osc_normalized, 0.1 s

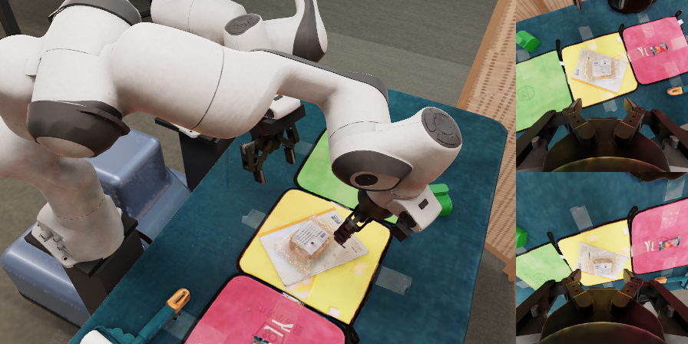R 554 -52 177, -27 8 -96, -29 -96 0, 85. L 348 11 176, 30 -11 -95, -31 -95 1, 85. Camera 653 -623 904, -34 61 -72, 87 48 0

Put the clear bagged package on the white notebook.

done
